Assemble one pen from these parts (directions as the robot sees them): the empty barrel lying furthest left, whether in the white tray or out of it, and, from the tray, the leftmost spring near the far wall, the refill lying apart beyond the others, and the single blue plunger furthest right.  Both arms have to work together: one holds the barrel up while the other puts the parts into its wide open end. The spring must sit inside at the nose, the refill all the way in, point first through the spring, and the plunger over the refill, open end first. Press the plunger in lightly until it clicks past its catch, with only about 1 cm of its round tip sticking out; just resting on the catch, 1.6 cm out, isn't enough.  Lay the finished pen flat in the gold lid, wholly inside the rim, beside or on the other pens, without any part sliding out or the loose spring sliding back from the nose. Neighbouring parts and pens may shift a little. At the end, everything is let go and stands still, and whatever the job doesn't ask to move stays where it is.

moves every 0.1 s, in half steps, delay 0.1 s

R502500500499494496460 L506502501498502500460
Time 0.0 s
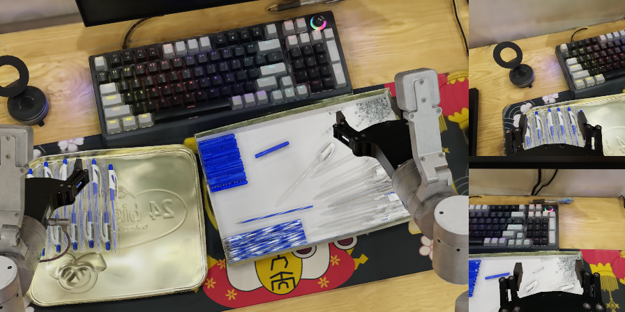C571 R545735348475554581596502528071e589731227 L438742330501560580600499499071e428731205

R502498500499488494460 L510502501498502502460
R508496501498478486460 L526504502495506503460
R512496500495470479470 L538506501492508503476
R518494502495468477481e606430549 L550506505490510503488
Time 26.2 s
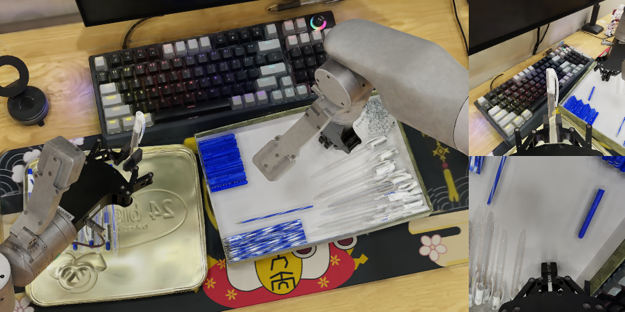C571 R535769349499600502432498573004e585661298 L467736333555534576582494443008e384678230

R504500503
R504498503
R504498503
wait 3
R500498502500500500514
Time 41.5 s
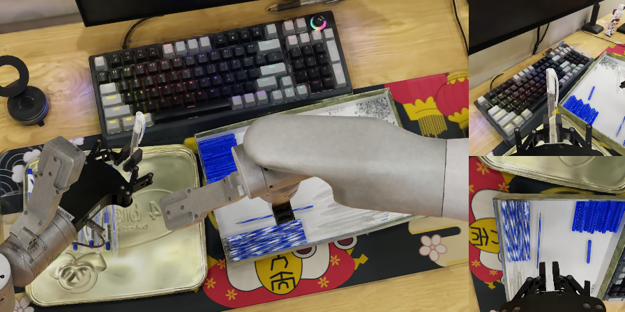C571 R515753321503599510468491594009e588668297 L467736333555534576582494443008e384678230

R512518498492510503500
R507522495492508503500e502502498
R510524497492508503500e502498500
R510516503496506501500
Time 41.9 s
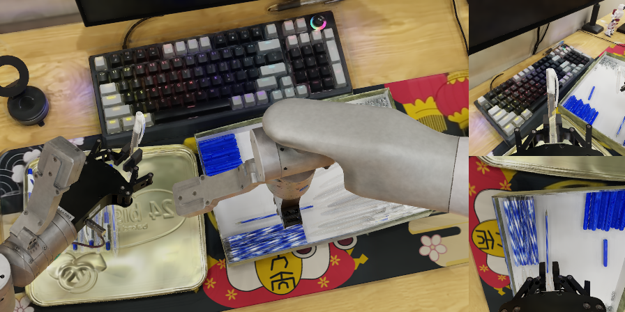C571 R518759320501600501476499597009e590671296 L467736333555534576582494443008e384678230

R505512505
R502514502
R500514502
R500514502
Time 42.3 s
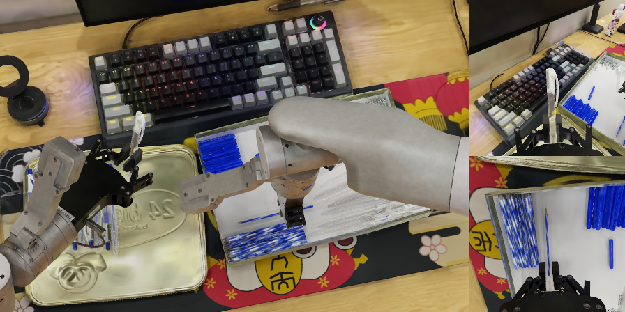C571 R518761321500600501478499597009e590671296 L467736333555534576582494443008e384678230

R500514500e494496503
R500510500e494492503
R499500506
R497496506
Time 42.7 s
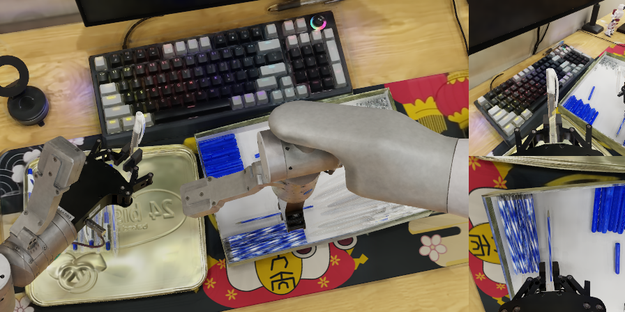C571 R519764320500600500478500597009e590671296 L467736333555534576582494443008e384678230

R497498504
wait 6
R500506500
R500512498498500500500
R501512496
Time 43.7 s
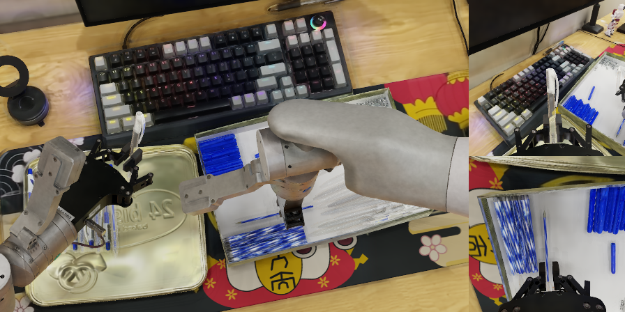C571 R518764321500600501477499597009e590671296 L467736333555534576582494443008e384678230

R501514496
R501516496498498500500
R501512496
R503512496
